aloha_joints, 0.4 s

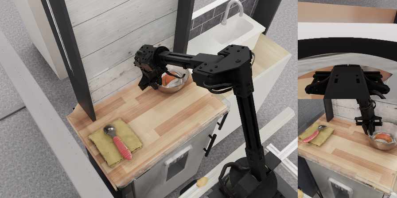R joints 3 30 3 -18 57 11, 378 -22 34, 0 -26 -97, 2 -97 26, 5. Camera -24 306 707, 45 -34 -83, -60 -80 0
[0.056, 0.525, 0.060, -0.307, 0.998, 0.194, 0.09]

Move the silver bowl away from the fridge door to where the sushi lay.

[0.034, 0.524, 0.063, -0.296, 0.980, 0.180, 0.00]
